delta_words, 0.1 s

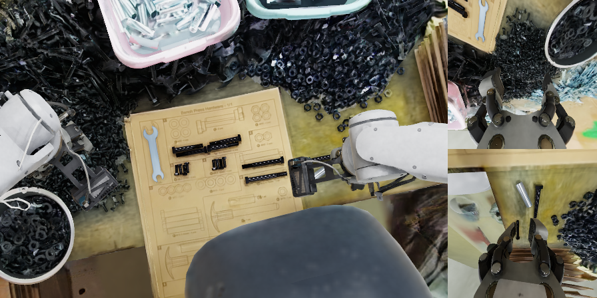R 234 1185 158, 0 100 0, -15 0 99, 27. L -281 1076 161, 0 100 0, -74 0 -67, 79. Camera 1242, 0 99 16, 100 0 0

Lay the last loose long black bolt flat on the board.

R right 34 near 2 cw 1 tipright 1 open 1 L right 0 tipaway 0 open 1
